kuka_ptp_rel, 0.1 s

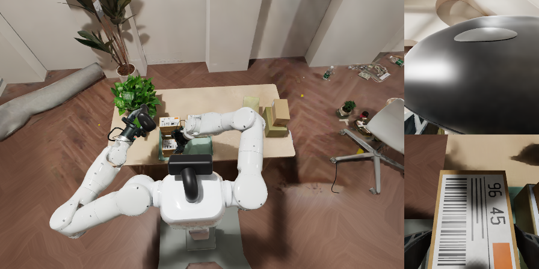R joints 9 -81 -42 -86 83 12 19, 383 133 98, -4 57 -82, 100 6 0, 79. L joints 140 -25 -120 -123 -8 -16 7, 442 267 345, 89 -46 7, -22 -54 -81, 51. Camera -199 -46 1256, 49 1 -87, 0 -100 -2

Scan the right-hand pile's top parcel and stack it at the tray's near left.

R: PTP_REL {A1 0.09, A2 0.13, A3 -0.07, A4 -0.17, A5 -0.05, A6 -0.04, A7 -0.07}
R: GRIP(82.0)
L: GRIP(4.6)
